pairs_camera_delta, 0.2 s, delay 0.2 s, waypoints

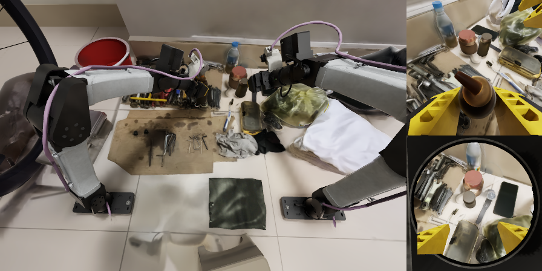R 231 -212 618, -21 -20 96, 94 -31 14, 84. L -5 -205 649, 69 -10 72, 55 71 -43, 45. Camera 613, -1 -46 -89

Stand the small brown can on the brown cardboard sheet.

R: position x=-30 y=-4 z=+36 rotation rx=+0.0 ry=-0.1 rz=+0.5 grip=-1 | L: position x=-61 y=-9 z=-39 rotation rx=+6.0 ry=+1.9 rz=-4.8 grip=-45
